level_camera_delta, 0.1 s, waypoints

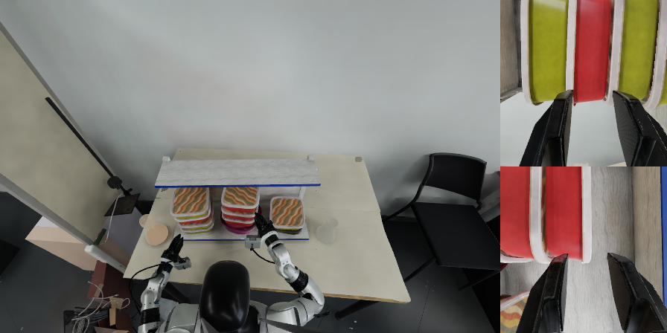R 14 782 417, -47 7 88, 5 -99 11, 30. L -299 875 373, 29 -1 96, 2 100 1, 30. Camera 1016, -1 76 65, 100 1 0

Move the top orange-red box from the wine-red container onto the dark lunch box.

R499498502500501498499 L498502499500499501499
